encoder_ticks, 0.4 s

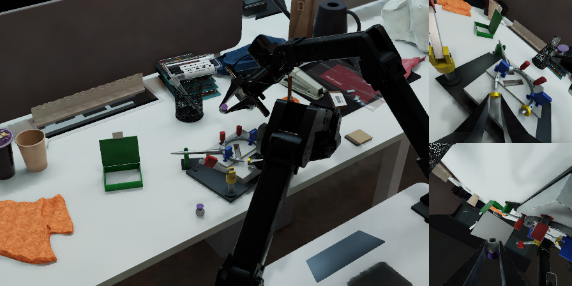R joints 16 133 110 -31 -57 92, 490 -15 120, 7 90 -43, -82 -19 -54, 20. L joints -62 142 112 -77 -64 -134, 338 3 49, 71 55 -45, 70 -62 35, 18. Camera -506 682 918, 67 -44 -60, -56 -83 0
2225,3563,3302,1697,1396,3100,20,1338,3668,3318,1167,1319,523,18

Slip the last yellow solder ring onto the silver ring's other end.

2224,3561,3301,1701,1385,3091,9,1341,3666,3300,1193,1301,542,5
